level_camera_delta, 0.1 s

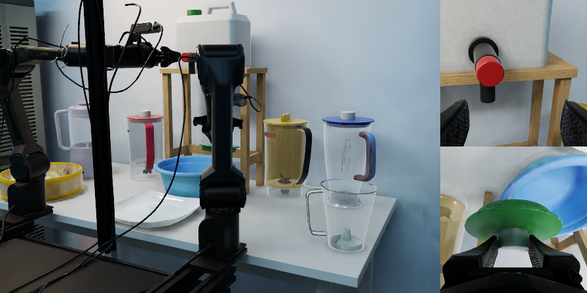R -3 226 1328, 8 79 61, -98 -5 19, 40. L -145 -17 1303, 67 -1 74, 74 0 -67, 59. Camera 421, 0 18 98, 100 1 0

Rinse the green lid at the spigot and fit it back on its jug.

R528501476495509503460 L494502500500499501501
